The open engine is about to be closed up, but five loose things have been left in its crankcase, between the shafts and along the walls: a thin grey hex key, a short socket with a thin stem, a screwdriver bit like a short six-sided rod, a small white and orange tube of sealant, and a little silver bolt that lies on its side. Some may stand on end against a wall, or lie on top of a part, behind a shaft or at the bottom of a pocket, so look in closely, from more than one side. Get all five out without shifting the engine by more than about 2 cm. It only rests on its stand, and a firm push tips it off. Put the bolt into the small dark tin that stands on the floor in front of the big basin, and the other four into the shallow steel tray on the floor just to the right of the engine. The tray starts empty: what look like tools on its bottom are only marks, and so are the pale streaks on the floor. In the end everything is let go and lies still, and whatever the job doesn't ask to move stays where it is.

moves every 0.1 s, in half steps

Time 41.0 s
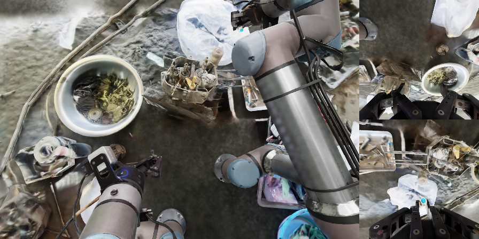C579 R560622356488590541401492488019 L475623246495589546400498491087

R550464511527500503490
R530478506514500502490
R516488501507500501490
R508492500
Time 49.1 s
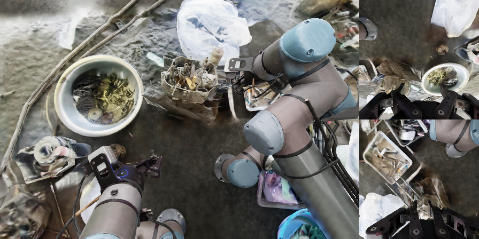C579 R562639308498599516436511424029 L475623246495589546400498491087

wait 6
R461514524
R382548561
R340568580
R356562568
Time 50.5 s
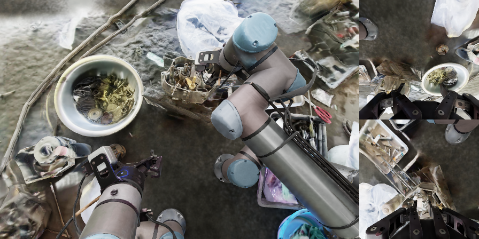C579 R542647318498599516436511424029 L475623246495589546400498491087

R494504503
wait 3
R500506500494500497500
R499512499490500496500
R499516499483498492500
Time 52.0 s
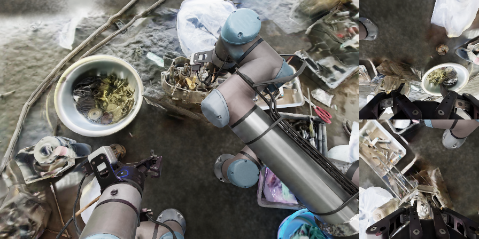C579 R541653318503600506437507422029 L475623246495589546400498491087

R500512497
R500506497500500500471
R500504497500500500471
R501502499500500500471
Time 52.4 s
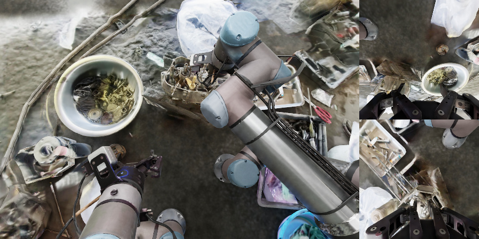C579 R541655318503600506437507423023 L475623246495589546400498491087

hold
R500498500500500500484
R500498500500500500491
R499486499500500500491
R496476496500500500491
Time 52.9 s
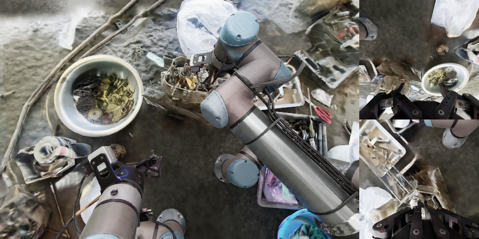C579 R541654318503600506437507423009 L475623246495589546400498491087

R494464495
R490458488
R487456485
R484456479
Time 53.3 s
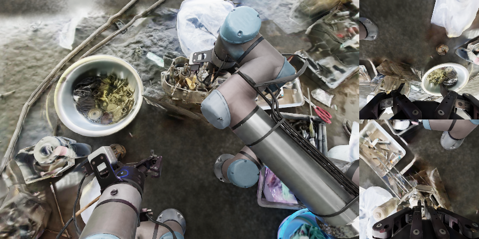C579 R540651317503600506437507423009 L475623246495589546400498491087

R481458477
R479458475
R479460475
R481462477
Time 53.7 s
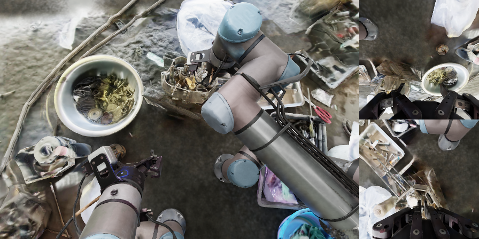C579 R537646314503600506437507423009 L475623246495589546400498491087

R466446460500502500491 L476466491
R450426442500504500491 L451432482
R453432445499508501491 L446424479
R460442452499512501491 L450428480
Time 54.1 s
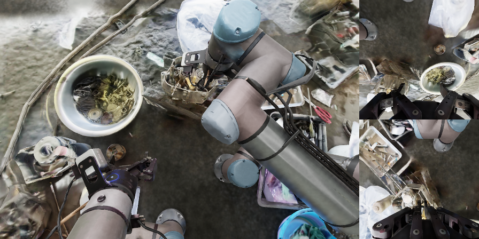C579 R533639309503600506436506424009 L471618244495589546400498491087

R472456463499514501491 L458440483
R479468472499514501491 L464450485
R484474476499514501491 L468454487
R484476479499516501491 L470456488
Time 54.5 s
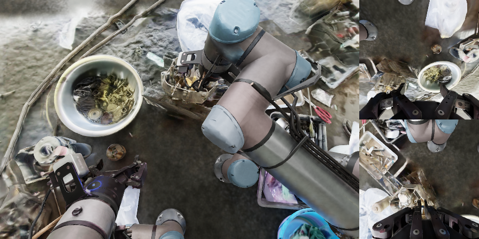C579 R529635305503600505431506427009 L467611242495589546400498491087

R485478481499516501491 L471458490
R490482485499512501491 L479468491
R491484486500512500491 L479468491
R491484486500514500491 L479468491
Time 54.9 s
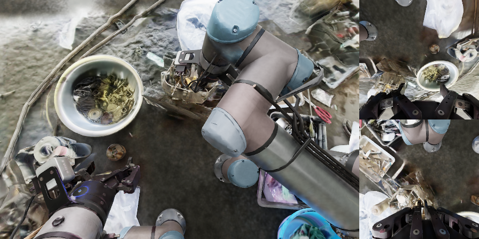C579 R528633303503600504428505431009 L464607241495589546400498491087

R491484486499514501491 L476464491
R490482488499516501491 L474462489
R488482486500516503491 L471460490
R488482486499518501491 L471460490
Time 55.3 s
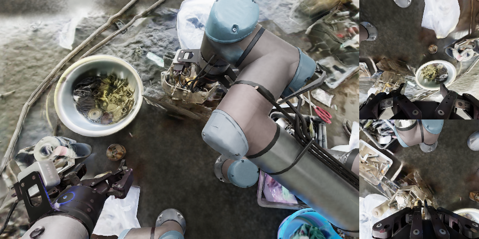C579 R527631301502600504423504436009 L461603240495589546400498491087

R490484485499518501491 L471460490
R493486487499514501491 L479468491
R493488487499514501491 L479468491
R491488489499514501491 L479468491
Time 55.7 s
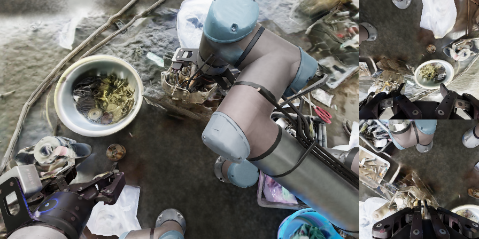C579 R525630300502600503419504442009 L458598239495589546400498491087

R491486489499516501491 L476466491
R491486489499516501491 L474462489
R490486488500516500491 L474460489
R490486488500518500491 L473460488
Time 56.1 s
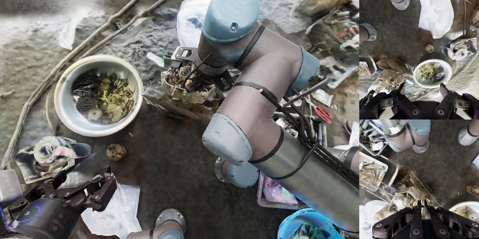C579 R524629299502600503415503447009 L455594237495589546400498491087

R491486486500518500491 L471460490
R493488490499514501491 L477468492
R493488490499514501491 L477468492
R493488490499514501491 L479468491
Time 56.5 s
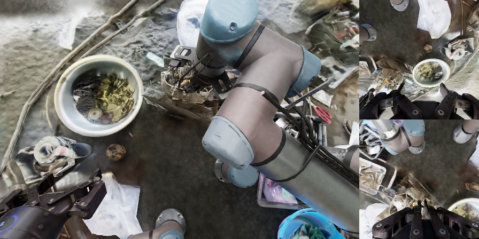C579 R523627297502600503412503453009 L452590236495589546400498491087

R491486489499514501491 L476466491
R491486486499516501491 L474462489
R491486486499516501491 L473462488
R491486486499516501491 L473460488
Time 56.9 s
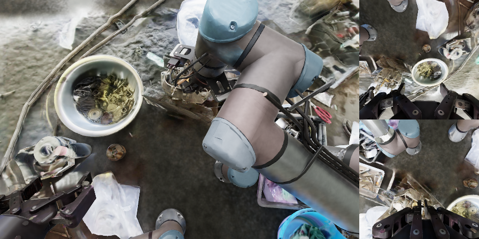C579 R522626296501600502409502458009 L449586235495589546400498491087

R491486486499516501491 L474462489
R493488490499514501491 L479468491
R493488490500512500491 L480470492
R494490492500510500491 L481474493
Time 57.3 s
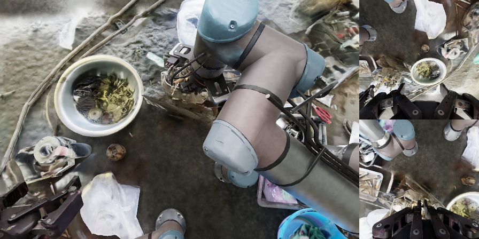C579 R521625295501600501407501464009 L446582234495589546400498491087

R494490492500510500491 L481474493
R496492493500508500491 L484476493
R496492493500508500491 L484478493
R497492494500506500491 L486480495
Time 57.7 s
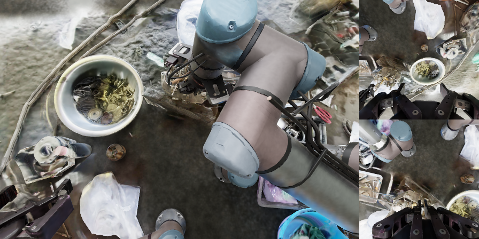C579 R520624294501600501405501467009 L444579233495589546400498491087

R497492494499506501491 L486480495
R497494494 L489482495
R497494494499506501491 L490484496
R497494494 L490486496
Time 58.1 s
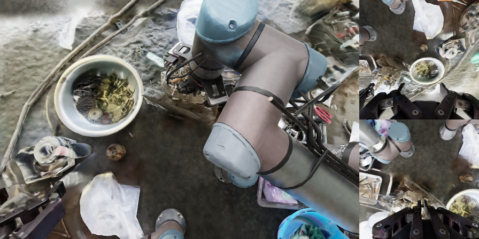C579 R520624293501600501405501470009 L442577233495589546400498491087

R498494496 L491488497
R498494496 L493488496
R497494497500504500491 L493490496
R497494497 L494490497
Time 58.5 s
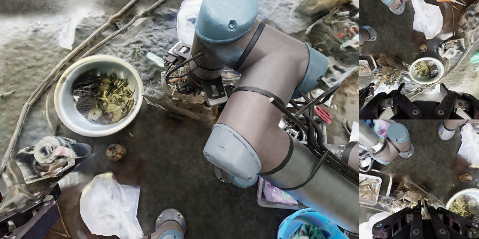C579 R520623293500600501404501471009 L441575232495589546400498491087

R497496497 L494490497
R499496499 L494492497
R500496497 L494492497
R500496497500502500491 L494492497
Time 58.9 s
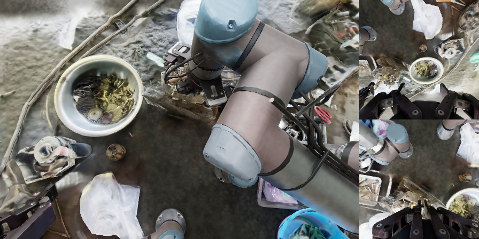C579 R519623293500600501404501472009 L441575232495589546400498491087

R500496497 L494492497
R500496497 L496492499
R500496497500504500491 L496492499
R500496497 L496492499
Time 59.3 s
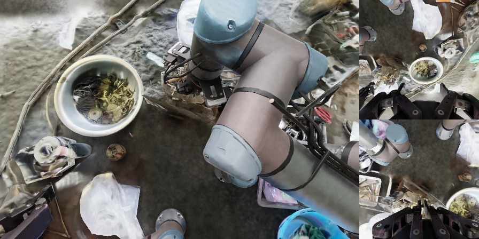C579 R519623292501600501404501473009 L440574232495589546400498491087

R500496497 L496492499
R499496499 L496494499
R499496499 L497494497
L497496497
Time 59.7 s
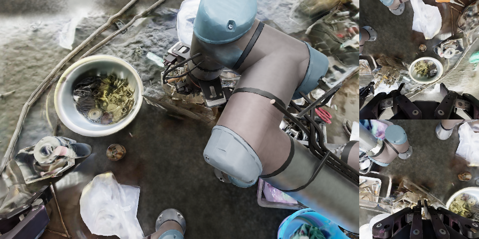C579 R519622292501600501403501474009 L440573232495589546400498491087

hold
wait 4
R484508502
R439530503
R370566501500502500491
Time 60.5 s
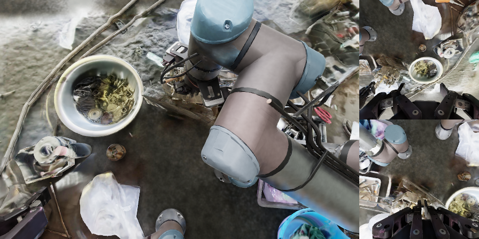C579 R516623292501600501403501474009 L440573231495589546400498491087

R293612489500504500491
R317602487
R267642462500506500491
R324612466
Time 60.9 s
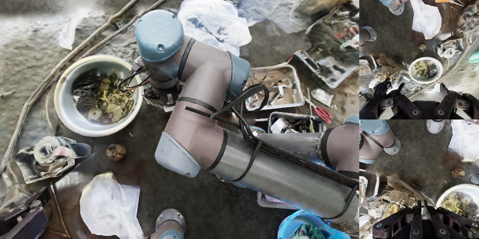C579 R493636291501600501403501475009 L440573231495589546400498491087

R279656432
R330624441
R289672400499504501491
R339636417
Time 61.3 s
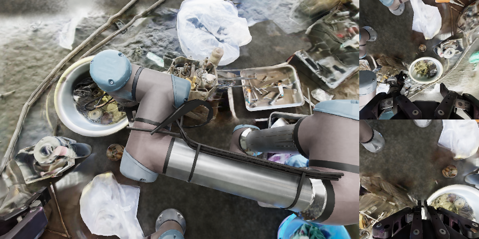C579 R472650285500600501403501477009 L440573231495589546400498491087

R308684374499506501491
R358644397
R339684356
R383642387
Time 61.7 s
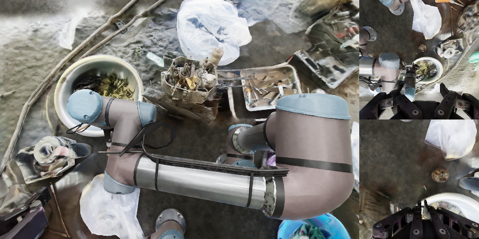C579 R449671270500600500402500479009 L440573231495589546400498491087

R375674355500504500491
R383686338
R411652367
R425644369499504499491
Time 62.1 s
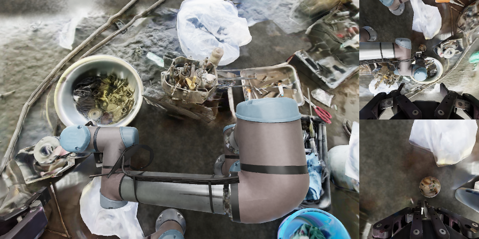C579 R435691253500600500402500480009 L440573231495589546400498491087

R450614398
R470580427
R483552454
R492528473
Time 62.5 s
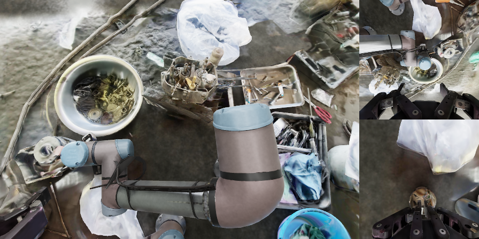C579 R430702243500600500402500481009 L440573231495589546400498491087

R497516486
R500508494
R500506497
R501504499
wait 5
R500512500
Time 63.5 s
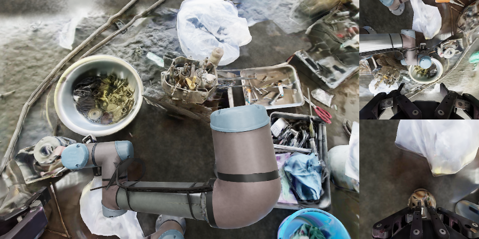C579 R430703242500600500402500481009 L440573231495589546400498491087

R499522501
R499530501
R497536503
R497538503
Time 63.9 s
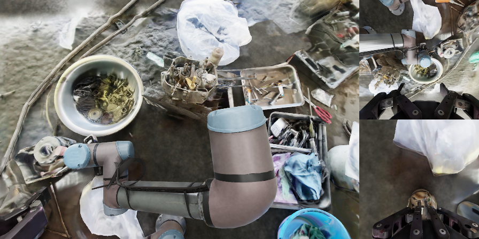C579 R430706242500600500402500481009 L440573231495589546400498491087

R499540501
R500540503
R500538503
R500538503
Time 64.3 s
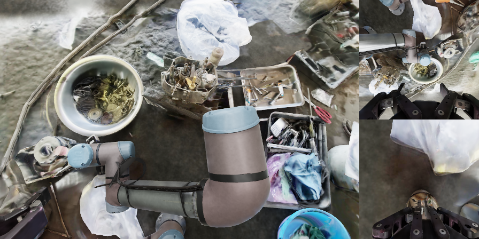C579 R430711242500600500402500481009 L440573231495589546400498491087

R500536503
R499536501
R499534501
R499526501500500500514
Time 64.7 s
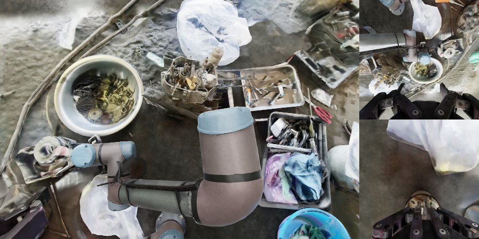C579 R429715242500600500402500481009 L440573231495589546400498491087

R500516503500500500512
R501510501500500500512
R501504501500500500512
R501490501
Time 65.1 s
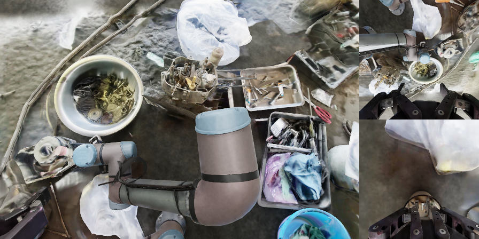C579 R430717242500600500402500481021 L440573231495589546400498491087

R499476501
R499444501
R499412501
R502400504
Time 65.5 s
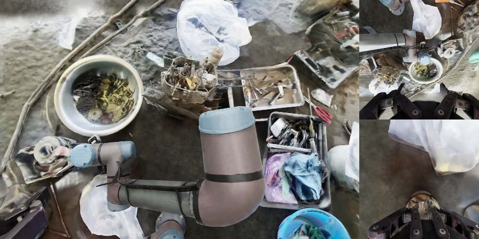C579 R430713242501600500402501481021 L440573231495589546400498491087

R507402510
R530394526
R549386541
R571376559
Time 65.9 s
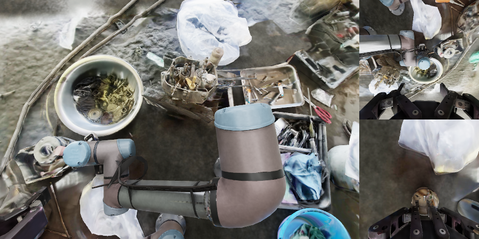C579 R433700244501600500402501481021 L440573231495589546400498491087

R587368571
R599368579
R580398561
R583398564
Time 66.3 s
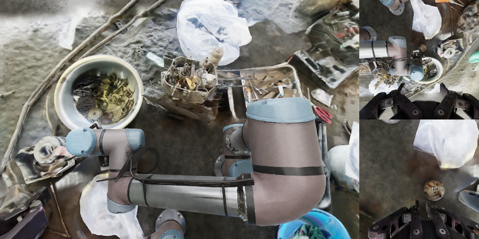C579 R443686252500600500402500481021 L440573231495589546400498491087

R587398568501504501500
R597388575501510501500
R606380583501520501500
R584406565500518500500
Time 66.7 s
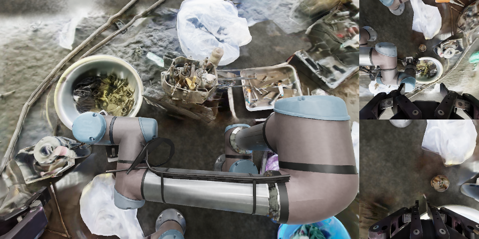C579 R452675260500600500401500484021 L440573231495589546400498491087

R587404568500524500500
R588398570501532501500
R598388576501540501500
R600388578501542501500
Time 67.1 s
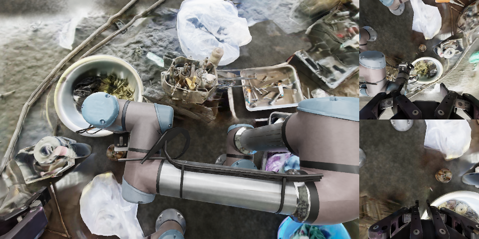C579 R464662269500600500400500497021 L440573231495589546400498491087

R598390576501542501500
R574416559501532501500
R551442540500522500500
R529466522500512500500
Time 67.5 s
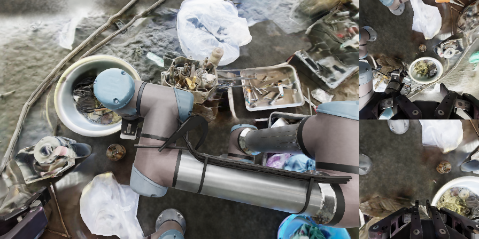C579 R474652277500600501401500511021 L440573231495589546400498491087

R514480511
R507488507
R503492503
R503494503
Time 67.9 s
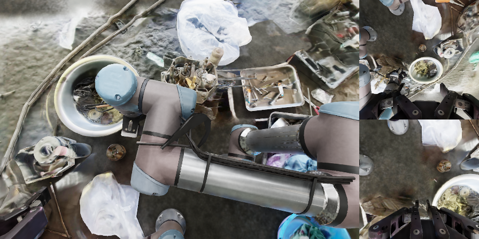C579 R475650277501600500401500513021 L440573231495589546400498491087

R501494501
R501494501
R501494501
R501494501
R501494501
R501494501
R501496501
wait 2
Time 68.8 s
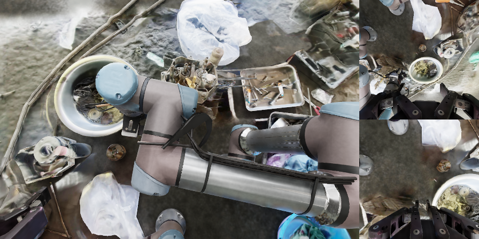C579 R475649278500600500401500513021 L440573231495589546400498491087

R512504519500506500500
R547512567500520500500
R597522624501538501500
R645534670501554501500
R672538682501560501500
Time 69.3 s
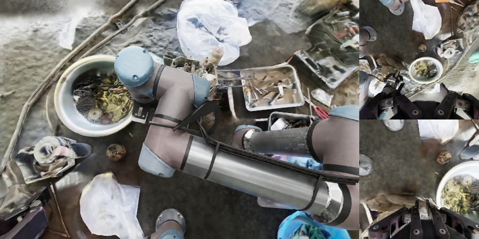C579 R485651290500600501404500526021 L440573231495589546400498491087

R641530642500548500500
R619526607500540500500
R577516564500524500500
R546512535500516500500
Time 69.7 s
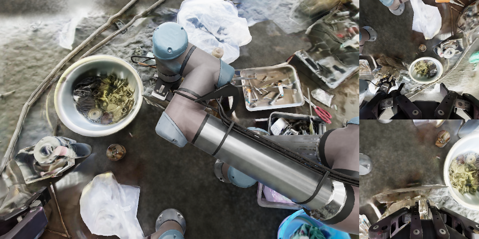C579 R500654305500600501410499543021 L440573231495589546400498491087

R525508518500508500500
R512506508
R506504503
R501504501
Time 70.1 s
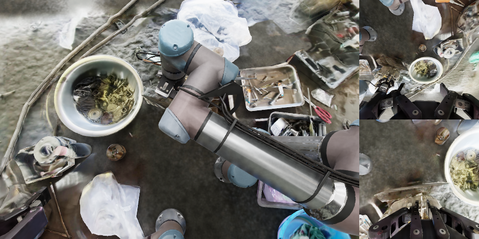C579 R502654307500600501411499545021 L440573231495589546400498491087

hold
hold
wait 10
R501506499
R501514499
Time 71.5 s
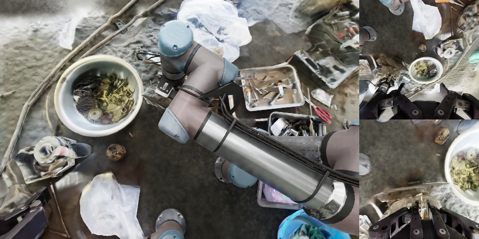C579 R502655307500600501411499545021 L440573231495589546400498491087

R500520497
R500526497500500497500
R500528497
R500530497
